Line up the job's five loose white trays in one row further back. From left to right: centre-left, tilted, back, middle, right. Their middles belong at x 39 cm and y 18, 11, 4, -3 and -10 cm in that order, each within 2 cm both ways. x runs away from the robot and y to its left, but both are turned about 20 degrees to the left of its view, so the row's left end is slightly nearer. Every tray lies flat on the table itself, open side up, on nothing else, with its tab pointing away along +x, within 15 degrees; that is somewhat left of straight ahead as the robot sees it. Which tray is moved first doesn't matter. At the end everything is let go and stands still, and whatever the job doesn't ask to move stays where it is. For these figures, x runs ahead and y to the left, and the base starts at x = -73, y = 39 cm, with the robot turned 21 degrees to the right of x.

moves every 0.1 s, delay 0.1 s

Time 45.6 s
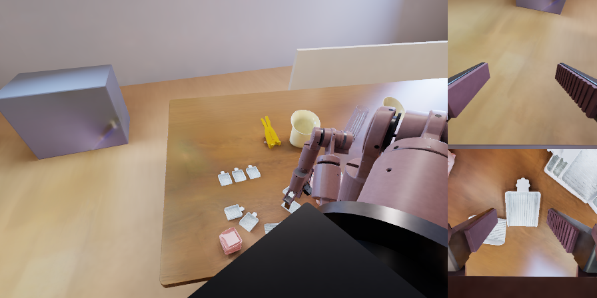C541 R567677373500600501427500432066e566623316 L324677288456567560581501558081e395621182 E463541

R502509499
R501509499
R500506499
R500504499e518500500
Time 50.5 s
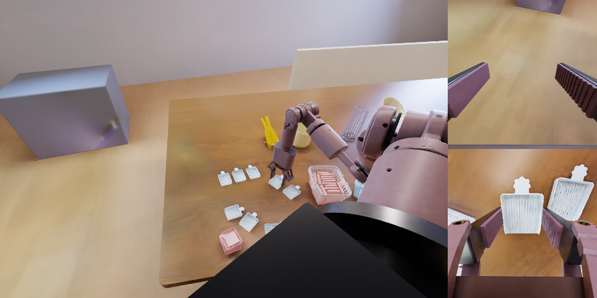C541 R558677402501600500570499428051e597605353 L324677288456567560581501558081e395621182 E463541

R496500513500482500500
R496500512500482500500
R496500512500482500500
R496500512500482500500
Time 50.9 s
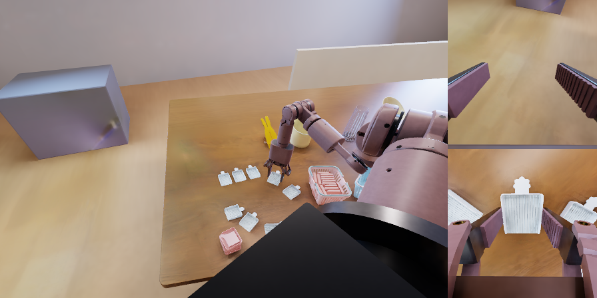C541 R556677407501600500587499451051e596601359 L324677288456567560581501558081e395621182 E463541

R496500512500483500500
R496500512500483500500
R495500512500482500500
R495500512500482500500
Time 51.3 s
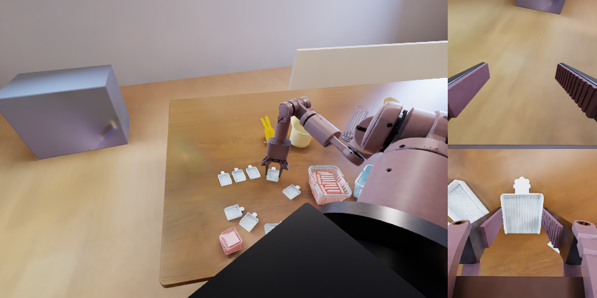C541 R554677412501600500597499478051e594597363 L324677288456567560581501558081e395621182 E463541

R496500513500482500500
R496500512500482500500
R495500512500482500500
R495500512500483500500
